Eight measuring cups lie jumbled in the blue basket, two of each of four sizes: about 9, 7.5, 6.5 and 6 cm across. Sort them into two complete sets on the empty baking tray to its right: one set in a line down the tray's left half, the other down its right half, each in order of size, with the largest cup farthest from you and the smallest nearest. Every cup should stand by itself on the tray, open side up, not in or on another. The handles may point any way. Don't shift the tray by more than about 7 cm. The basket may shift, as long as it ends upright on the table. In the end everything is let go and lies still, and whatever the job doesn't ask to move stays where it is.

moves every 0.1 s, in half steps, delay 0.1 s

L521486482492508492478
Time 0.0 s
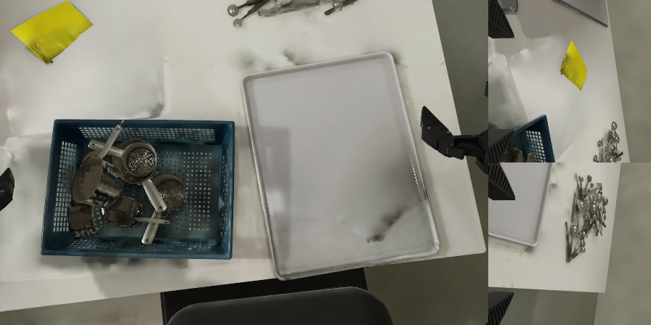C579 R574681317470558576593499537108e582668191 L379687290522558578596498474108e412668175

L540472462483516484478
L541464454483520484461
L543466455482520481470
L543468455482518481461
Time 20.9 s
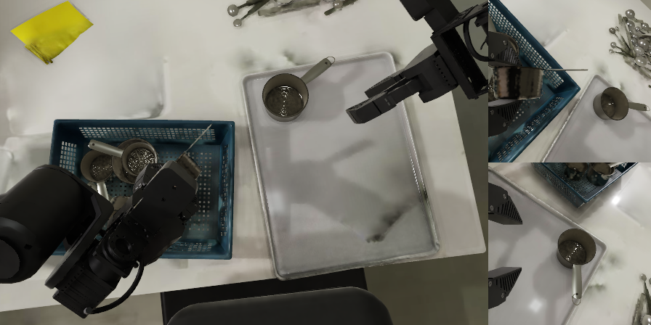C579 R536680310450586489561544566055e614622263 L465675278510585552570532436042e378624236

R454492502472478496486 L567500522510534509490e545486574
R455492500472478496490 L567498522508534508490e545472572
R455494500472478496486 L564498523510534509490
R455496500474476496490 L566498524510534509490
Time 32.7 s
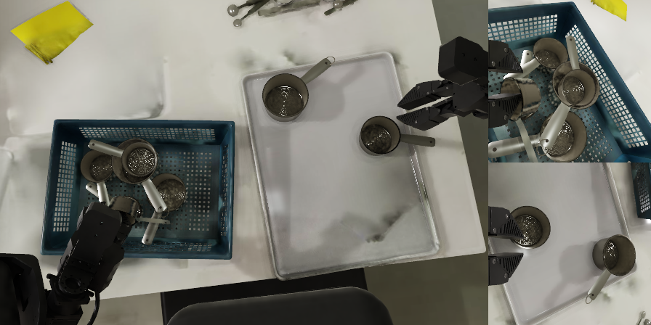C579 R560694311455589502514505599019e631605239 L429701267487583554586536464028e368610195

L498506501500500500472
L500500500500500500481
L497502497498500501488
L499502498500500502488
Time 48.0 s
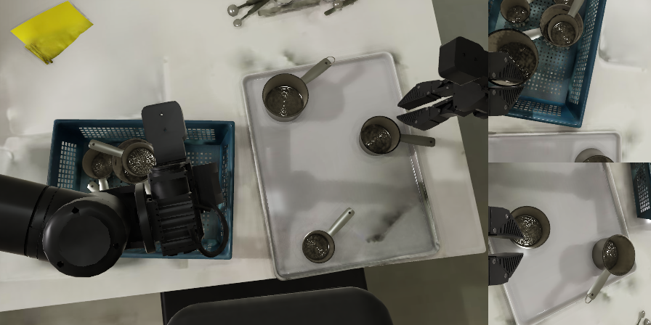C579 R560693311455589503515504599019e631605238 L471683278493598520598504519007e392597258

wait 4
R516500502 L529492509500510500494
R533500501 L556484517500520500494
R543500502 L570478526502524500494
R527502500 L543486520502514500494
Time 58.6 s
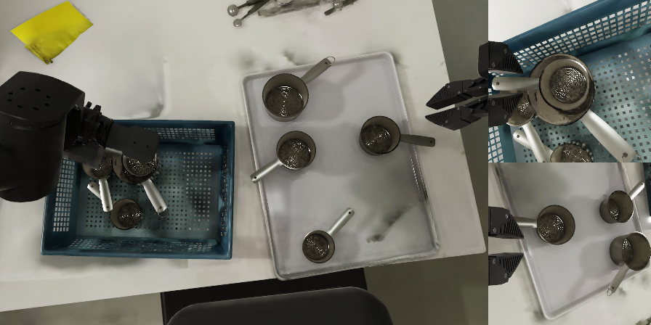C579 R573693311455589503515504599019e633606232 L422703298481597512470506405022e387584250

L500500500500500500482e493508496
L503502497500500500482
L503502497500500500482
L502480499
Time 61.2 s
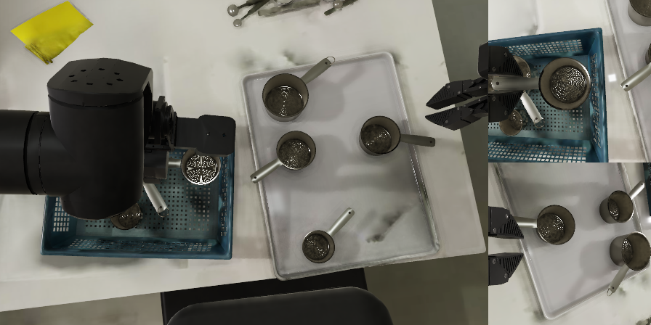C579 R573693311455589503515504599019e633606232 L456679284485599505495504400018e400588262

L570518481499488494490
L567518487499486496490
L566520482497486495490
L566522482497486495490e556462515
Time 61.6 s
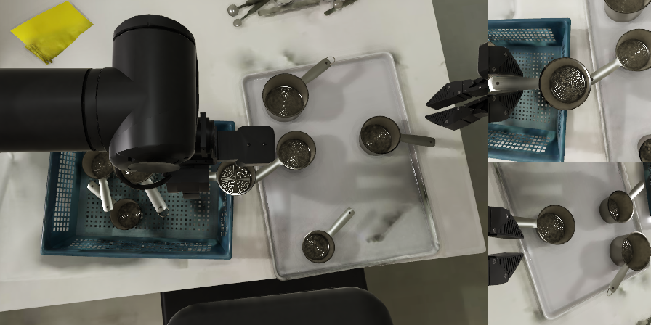C579 R573693311455589503515504599019e633606232 L470683279489599502504502400018e412591270

L559522483499486498490e557450509
L552520487502486499490
L555522484500486498490
L557524482499488498490
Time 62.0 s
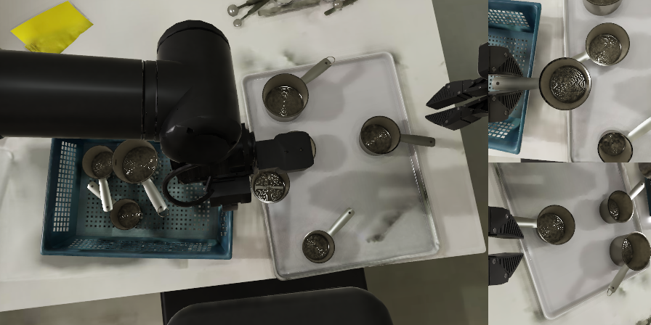C579 R573693311455589503515504599019e633606232 L483687275493600500513501401018e422585272

L559524483499488498490
L551538483499488498490
L540548485499490498490
L530546484496492499490
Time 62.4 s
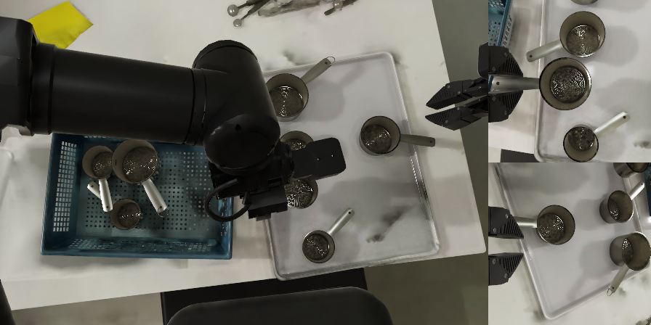C579 R573693311455589503515504599019e633606232 L496693271495600499523500403018e432587275

L518526492e506544510
L507524497e496550509
L508528494
L505530495
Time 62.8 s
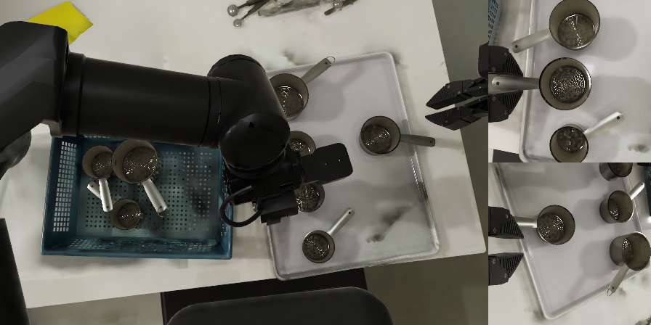C579 R573693311455589503515504599019e633606232 L499700270496600497526499403018e434595277

L502526499
L501522496e493538503
L503516497e491542502
L505510495
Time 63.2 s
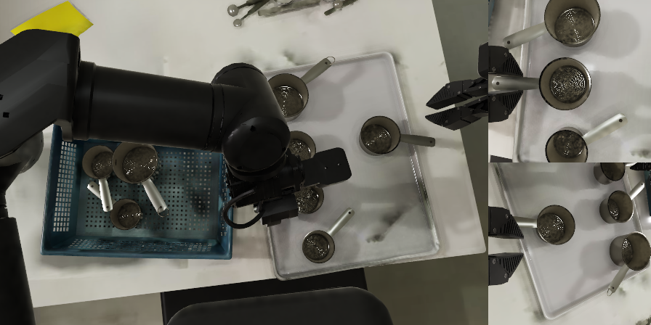C579 R573693311455589503515504599019e633606232 L500704269495600498525499403018e435600277

L502508499
L500512502
L500512500
L500512498e492530498
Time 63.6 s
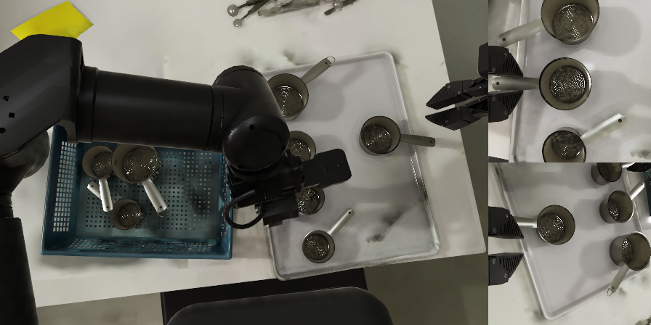C579 R573693311455589503515504599019e633606232 L500706269496600497525498403018e434604278

L500510498e490530498
L501506496499498498515
L500502498500500498515
L500502500500500500513
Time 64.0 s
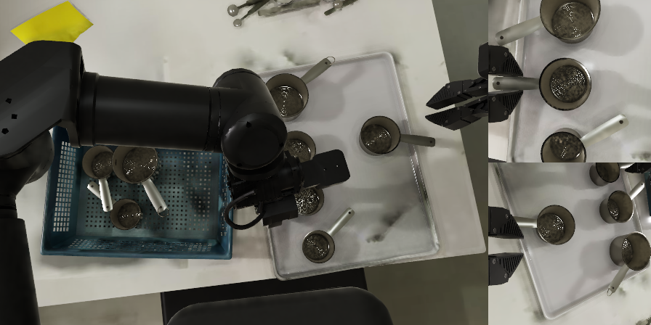C579 R573693311455589503515504599019e633606232 L500707269496600497526498403023e433608277

L502500499500500500506
hold
hold
hold
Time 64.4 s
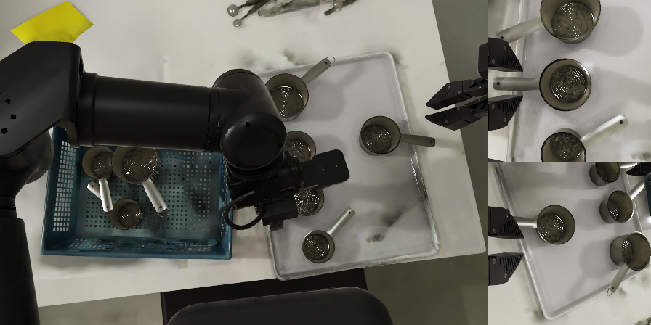C579 R573693311455589503515504599019e633606232 L500707269496600497526499403032e433607277

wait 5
R470498495500506500500 L500480500
R441496490498512500500 L500458500
R424492484500512500500 L501446506
R453492491500506500500 L500466508
R453494489500506500500 L484466509
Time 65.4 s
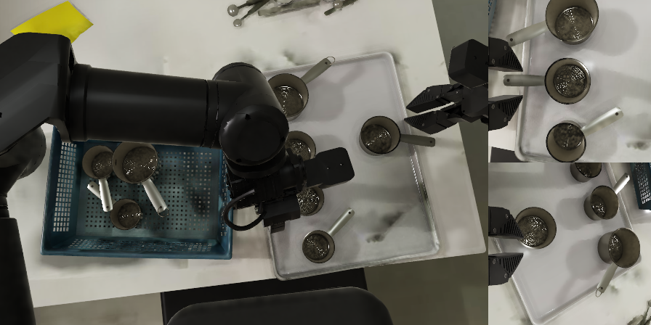C579 R564693310456590506523505597019e632605234 L500701268496600497526498403032e433603277

R440494492500512500500 L466456505
R425492485498512500500 L461446508
R455494492500506500500 L476466505
R455494492500506500500 L464486506
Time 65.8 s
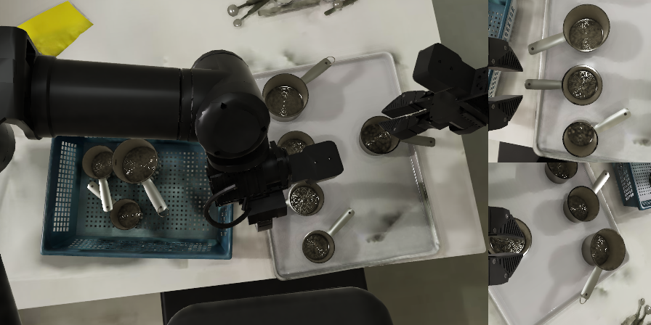C579 R551692307456590509531506595019e630604241 L495692269496600497526498403032e426597276

R441494490500512500500 L440496503
R425492485500510500500 L428496502
R455496492500506498500 L455498498
R455498490499506498500 L457498498
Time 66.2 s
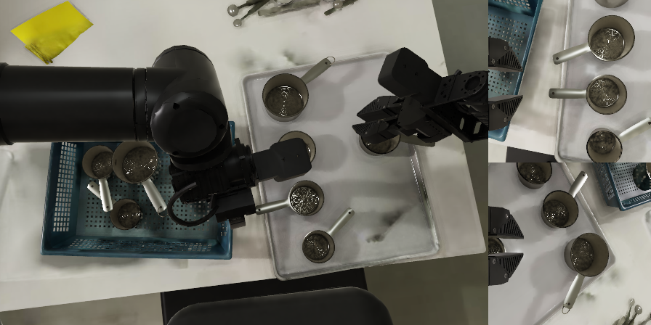C579 R540691306457589512538506592019e627602249 L484691270496600498526499403032e416597273

R441496490498512500500 L441498499e446490475
R429494486500512500500e469510552 L428498500e438486467
R457496492500508500500e481514530 L454496502
R452500485498506501500 L455498500
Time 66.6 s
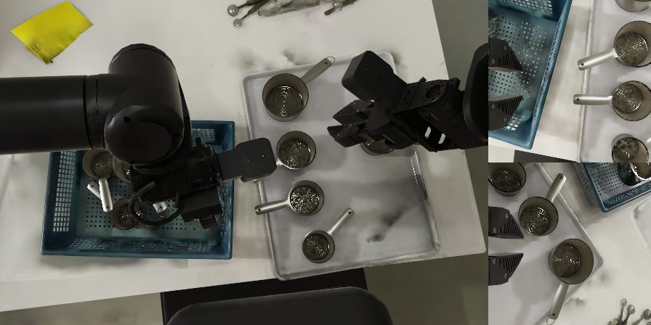C579 R528690304459590515546506589019e622601258 L473691269496600497526498403032e406596268

R441498488498512500500 L438498500
R425496485498512500500 L428498500e439494455
R455498492500508500500 L457498498e466478472
R455498490500508500500 L455498500
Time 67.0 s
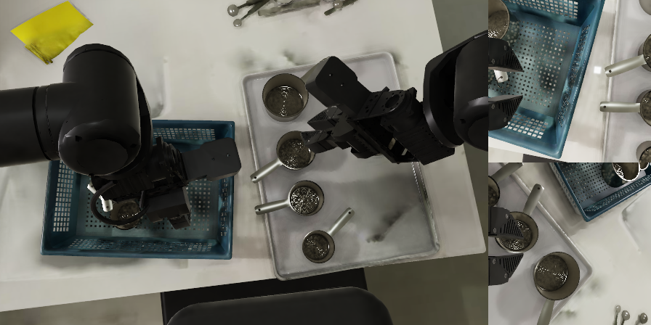C579 R517690302460590518553507585019e615603267 L461691269496600497526498403032e396597261

R441496488500512500500 L438498500
R426496483498512500500 L428498500
R453498489498508500500e466520531 L459498499e467486464
R453498489498506500500e465524527 L460498497e470478460
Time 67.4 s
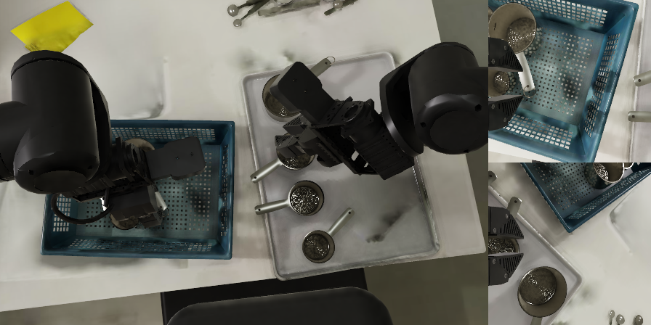C579 R506689299462590521560507580019e607604275 L450691270496600497526498403032e387598252

R441498488498512500500 L434498501
R424496482500512502500 L425498497
R453498489500508502500 L456498494
R454500487498508500505 L456498496e476482453
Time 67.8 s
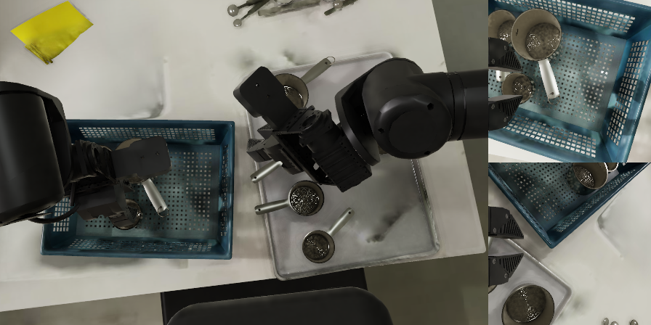C579 R494688297463590523566507575019e597608281 L438690270496600497526498403032e379596242

R441496490498512500505 L438498500e468482435
R424496482498512501500 L425498497
R453498491500508500500e455526516 L456500494
R454498487500508500500e452528514 L456500494
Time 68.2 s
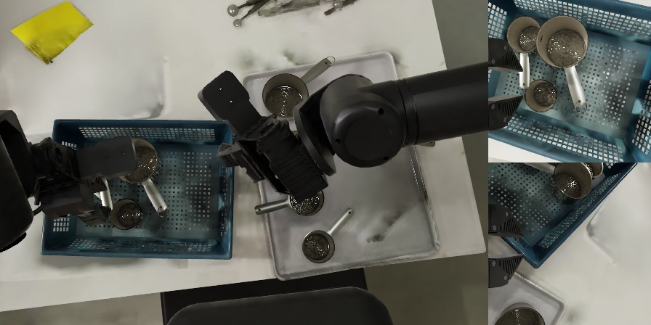C579 R483687296466590525572508569023e586611287 L427690270496600498525499403032e373595230

R441498488498512500500 L438498500
R424496481498512501500 L430502494
R453496489500508500500 L457502492
R454498487498508500500 L456502494
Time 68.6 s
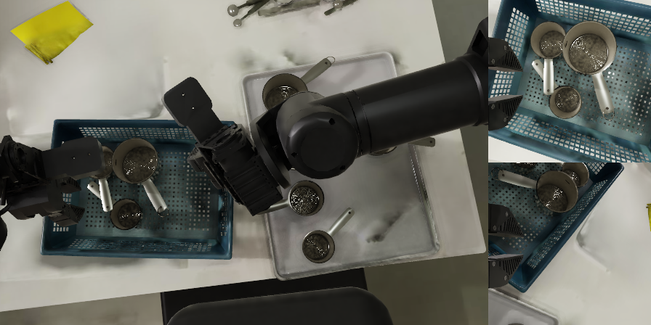C579 R472687293468591528577508563024e574616290 L416690270496600497525499403032e369598217

R441496490498514500500 L440498503
R426494483500514502500 L431502496
R453498489500508500500 L460504497
R460514497498506500500 L454504496e508574446
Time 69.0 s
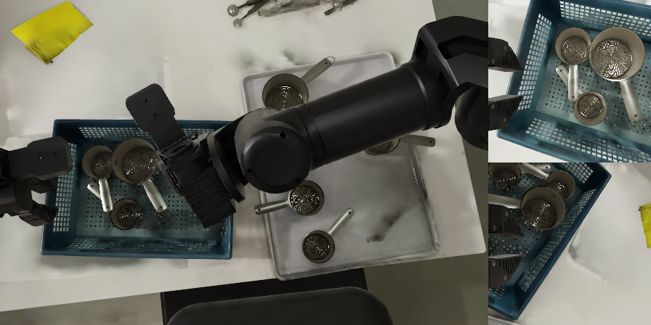C579 R462686292470591530582508556024e562618291 L405689271495600498525499403032e367609205

R454528506498508500500 L436500500
R448532502500508500500 L430502500
R467524501 L453502499
R488510499 L461500499e502496484
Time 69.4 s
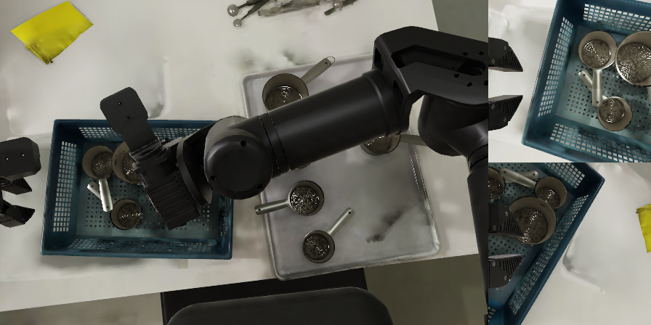C579 R451690292472591531585509552024e552621290 L393690270496600497525498403032e369622194

Re495484503 L463498500e499488487
Re497482505 L461498501
L469500499
L476500499
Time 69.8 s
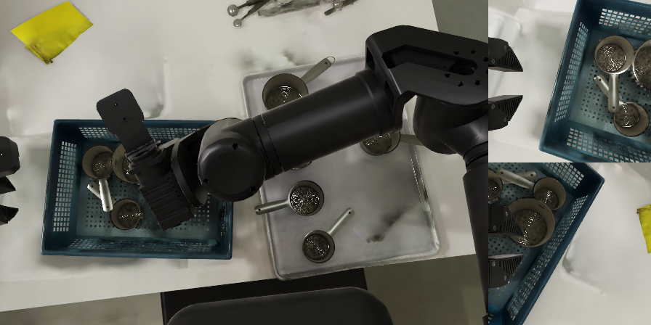C579 R451691292472591531585509551024e550620290 L387689270496600498525499403032e370621191

L480500499
L484500500e497486497
L486500499e496484499
L484500498
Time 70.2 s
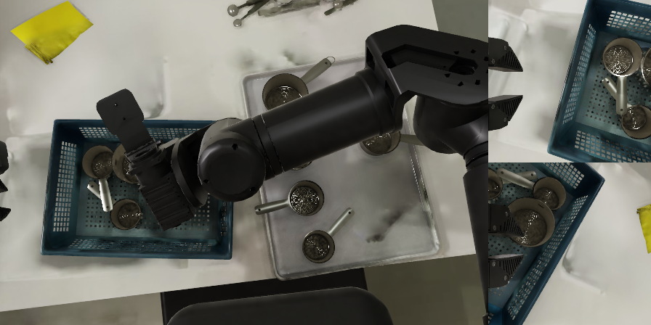C579 R451691292472591531585509552024e550619290 L383690270497600498525499403032e370621190

Re497486503 L486500499
Re497484503 L485500501
L490500500
L494500499
